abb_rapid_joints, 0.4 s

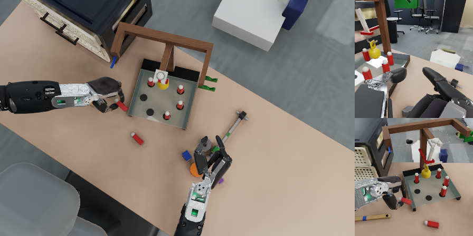R joints -14 -23 -5 -115 -19 33 -20, 419 -274 144, 90 40 -18, 40 -91 0, 24, tips 23 26 159, 9 59 150, -2 34 79, -16 33 80, -26 24 71. L joints -75 39 -67 -81 2 30 -19, 422 43 60, 10 -31 -95, 89 -39 22, 15, tips -23 30 159, -10 54 146, 2 34 81, 17 32 80, 27 23 72. Camera 226 -231 1097, 21 8 -97, 39 -92 1
T_ROB_R: MoveAbsJ [-14.1,-23.1,-4.7,-114.7,-19.4,33.2,-20.5], vmax, fine, tool0;
T_ROB_R: g_MoveTo 24.3;
T_ROB_R: Set_thumb [23.0,25.9,159.4];
T_ROB_R: Set_index [9.1,58.8,149.7];
T_ROB_R: Set_middle [-1.9,33.9,79.2];
T_ROB_R: Set_ring [-16.1,33.2,79.7];
T_ROB_R: Set_little [-25.7,24.4,71.3];
T_ROB_L: MoveAbsJ [-75.3,39.1,-66.5,-81.0,1.9,30.1,-18.7], vmax, fine, tool0;
T_ROB_L: g_MoveTo 14.6;
T_ROB_L: Set_thumb [-23.5,29.9,158.8];
T_ROB_L: Set_index [-10.1,53.5,146.4];
T_ROB_L: Set_middle [1.5,33.8,80.7];
T_ROB_L: Set_ring [17.0,32.3,80.3];
T_ROB_L: Set_little [26.5,23.4,71.8];

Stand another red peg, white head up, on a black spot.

T_ROB_R: g_MoveTo 31.3;
T_ROB_R: Set_thumb [23.0,26.7,159.2];
T_ROB_R: Set_index [9.1,58.1,149.5];
T_ROB_L: MoveAbsJ [-86.3,37.7,-75.9,-78.7,-11.1,22.2,-20.9], vmax, fine, tool0;
T_ROB_L: g_MoveTo 0.0;
